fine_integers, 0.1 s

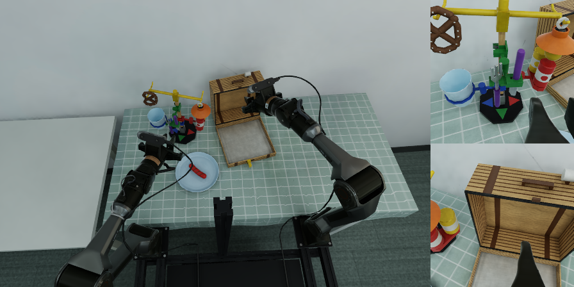R 416 -105 291, 78 31 -54, 37 -93 0, 37. L 290 194 257, 87 -30 -38, -34 -94 -3, 23. Camera -155 49 981, 50 -1 -87, -7 -100 -2
41646,-10512,29057,-25584,-4906,-14055,3741,28992,19441,25701,24366,-4574,16455,2348

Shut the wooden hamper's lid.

45374,-10960,29140,-26450,-4228,-13368,3850,27236,20309,25736,23147,-4355,17959,2412
